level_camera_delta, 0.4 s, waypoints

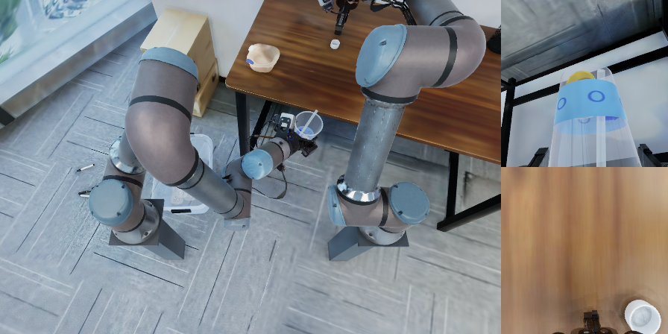R 322 809 938, 0 100 0, -34 0 -94, 0. L 185 892 556, 58 47 67, -72 -10 69, 82. Camera 834, -1 91 42, 100 1 0

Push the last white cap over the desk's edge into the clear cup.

R481506439500500500501 L500500500500500500499
